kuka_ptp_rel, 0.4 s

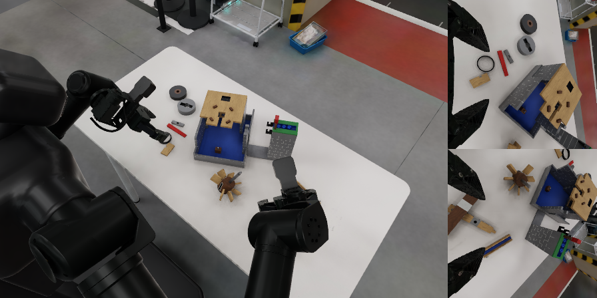R joints 14 -66 -11 -123 -25 47 40, 432 -355 136, 45 34 -82, 77 -62 16, 95. L joints -7 18 -9 -128 93 84 75, 396 118 104, 56 -15 -82, -25 -97 1, 95. Camera 17 -490 976, 42 37 -83, 65 -76 -1

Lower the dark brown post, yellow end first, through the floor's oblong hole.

R: PTP_REL {A1 -20.76, A2 -6.73, A3 23.32, A4 3.88, A5 8.18, A6 1.66, A7 12.26}
L: PTP_REL {A1 -0.91, A2 4.75, A3 -3.67, A4 -0.41, A5 1.06, A6 -5.52, A7 -0.70}
